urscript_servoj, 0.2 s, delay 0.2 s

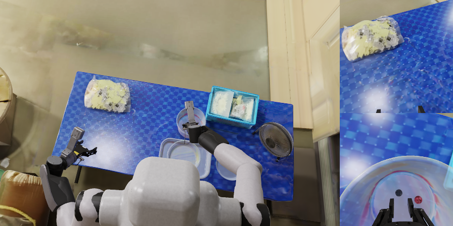R joints 35 13 -81 -50 82 19 -31, 452 -76 43, 41 7 -91, 17 -99 0, 25. L joints 31 18 -33 -94 14 19 -57, 269 421 174, 53 -22 -82, -41 -91 -1, 70. Camera 16 5 1548, 31 2 -95, 7 -100 0
servoj([0.6055, 0.2325, -1.4165, -0.8660, 1.4287, 0.3360, -0.5438]) # right
rq_move(165) # right
servoj([0.5454, 0.3131, -0.5686, -1.6480, 0.2391, 0.3243, -0.9936]) # left
rq_move(0) # left

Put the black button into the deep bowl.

servoj([0.6260, 0.1137, -1.4316, -0.6336, 1.4036, 0.3082, -0.4270]) # right
rq_move(164) # right
